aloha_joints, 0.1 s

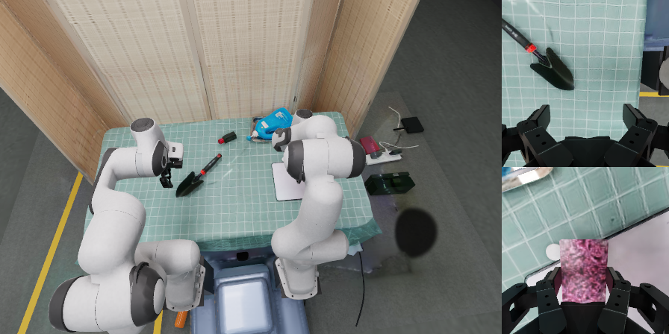R joints -7 16 -1 -134 1 148 -27, 506 -318 75, -3 1 -100, -45 -89 1, 52. L joints -1 -40 0 -154 1 113 44, 329 248 299, -2 1 -100, -100 1 2, 85. Camera -192 -47 1241, 49 -3 -87, -9 -100 -1
[-0.014, -0.695, 0.001, -2.686, 0.013, 1.973, 0.775, 1.00, -0.119, 0.275, -0.012, -2.333, 0.012, 2.579, -0.464, 0.62]

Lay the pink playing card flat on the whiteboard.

[-0.014, -0.695, 0.001, -2.686, 0.013, 1.973, 0.775, 1.00, -0.089, 0.204, 0.038, -2.508, -0.025, 2.708, -0.556, 0.45]
